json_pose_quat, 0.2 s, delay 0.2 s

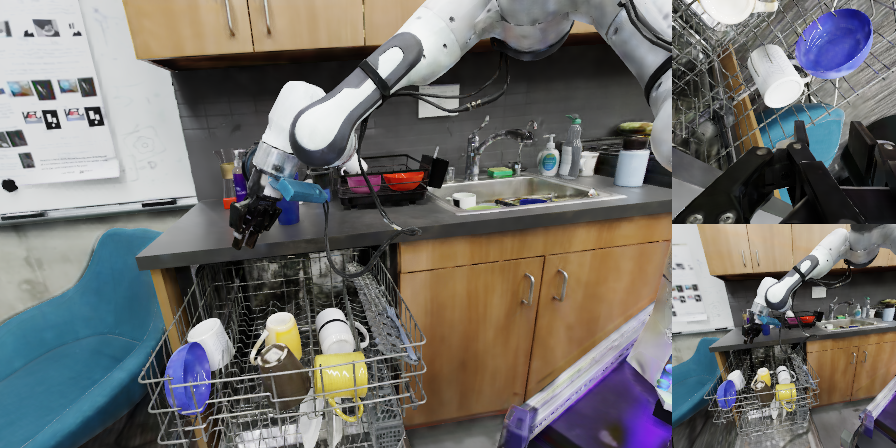R 590 429 63, 17 45 -87, -52 79 31, 36. Camera -67 573 306, 83 -47 -32, -51 -86 -7
{"arm": {"position": [0.590, 0.429, 0.063], "rotation": [0.145, -0.247, 0.936, 0.204], "gripper": 0.036}}

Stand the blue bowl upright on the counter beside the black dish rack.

{"arm": {"position": [0.551, 0.513, -0.037], "rotation": [0.091, -0.317, 0.886, 0.325], "gripper": 0.035}}
